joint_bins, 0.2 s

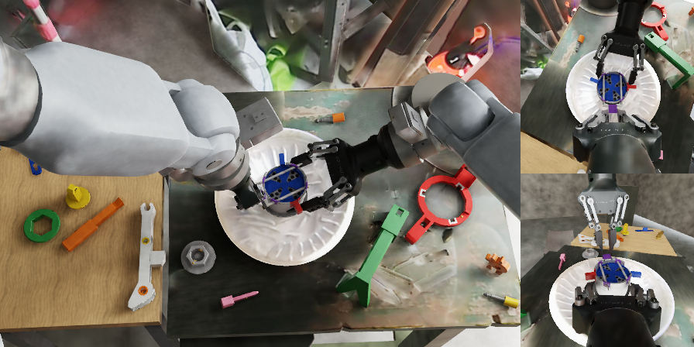R joints -4 70 -58 46 44 16 -68, 509 51 38, -24 84 -49, 96 28 2, 66. L joints -53 -71 128 -101 -113 21 6, 480 99 75, 18 -22 -96, -85 -52 -4, 17. Camera 92 60 959, 43 4 -90, 8 -100 0

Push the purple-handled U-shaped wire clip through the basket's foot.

128 128 128 128 128 128 128 61 128 127 127 129 128 129 128 0
